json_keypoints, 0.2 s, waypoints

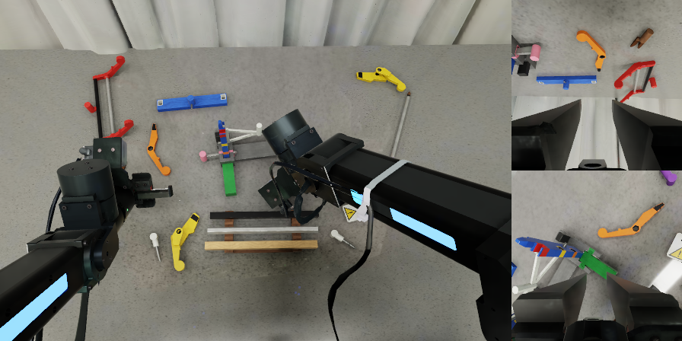R 412 -94 129, 45 -17 -88, -78 -55 -30, 23. L 398 238 151, 69 -2 -73, 3 100 0, 29. Camera 148 36 761, 37 -4 -93, -9 -100 0
{"right": {"points": [358.3, -73.9, 234.4, 429.2, -81.9, 135.5, 395.7, -105.7, 122.8]}, "left": {"points": [315.6, 240.2, 238.7, 398.6, 262.6, 151.3, 397.3, 213.1, 151.5]}}

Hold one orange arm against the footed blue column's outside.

{"right": {"points": [361.6, -88.3, 232.0, 426.5, -98.3, 129.2, 388.2, -114.5, 115.9]}, "left": {"points": [315.7, 240.5, 238.9, 398.6, 262.5, 151.6, 397.4, 213.8, 151.7]}}
